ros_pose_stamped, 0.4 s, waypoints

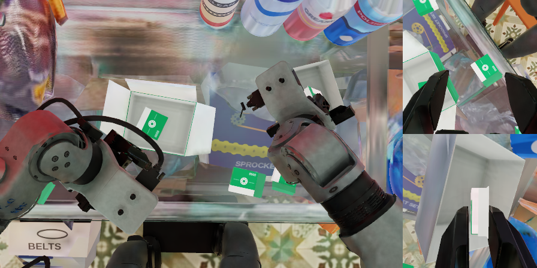R 358 -192 48, 41 -35 -84, 46 -71 53, 13. L 239 64 111, -31 -40 -86, -79 61 0, 55. Camera 301 3 699, 1 -5 -100, 3 -100 5
right_pose: {position: {x: 0.3581, y: -0.1920, z: 0.0480}, orientation: {x: 0.914, y: 0.292, z: 0.150, w: 0.240}}
right_gripper: {position: 0.0132}
left_pose: {position: {x: 0.2394, y: 0.0643, z: 0.1111}, orientation: {x: 0.426, y: -0.867, z: 0.113, w: 0.235}}
left_gripper: {position: 0.0552}

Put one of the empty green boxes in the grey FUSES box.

right_pose: {position: {x: 0.3565, y: -0.1959, z: 0.0406}, orientation: {x: 0.913, y: 0.290, z: 0.152, w: 0.244}}
right_gripper: {position: 0.0000}
left_pose: {position: {x: 0.2390, y: 0.0677, z: 0.1106}, orientation: {x: 0.427, y: -0.868, z: 0.109, w: 0.228}}
left_gripper: {position: 0.0558}
